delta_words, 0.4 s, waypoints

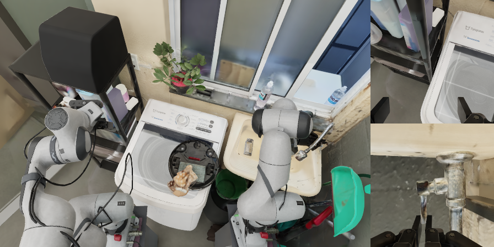R 831 1139 593, 99 10 -6, 6 0 100, 10. L -387 844 516, -1 88 47, 100 1 2, 88. Camera 1438, 0 85 53, 100 -1 0

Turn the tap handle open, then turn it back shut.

R left 7 up 1 away 2 tipnear 1 open 16 L open 1
